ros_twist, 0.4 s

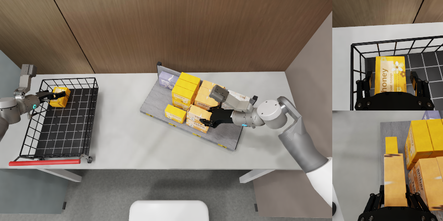R 480 -150 155, 33 64 -70, 89 -46 1, 33. L 620 496 121, 71 -6 -71, -8 -100 0, 71. Camera 139 -25 879, 45 3 -89, 0 -100 -3

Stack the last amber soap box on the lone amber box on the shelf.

right_twist: {linear: {x: 0.012, y: -0.004, z: -0.034}, angular: {x: 0.02, y: 0.01, z: -0.02}}
right_gripper: {position: 0.001}
left_twist: {linear: {x: 0.006, y: 0.001, z: -0.081}, angular: {x: 0.00, y: 0.00, z: 0.00}}
left_gripper: {position: 0.068}
